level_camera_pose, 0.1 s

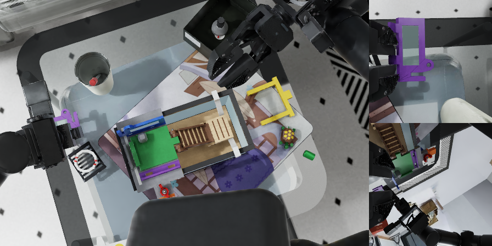R 69 874 282, -69 38 -61, -64 -72 28, 20. L -296 1126 210, -7 97 23, 96 0 29, 16. Camera 1174, 0 98 21, 100 0 0
R517719321431538439436428528020 L426781303493597523596500529016

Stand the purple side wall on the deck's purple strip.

L426781303493597524596500529000
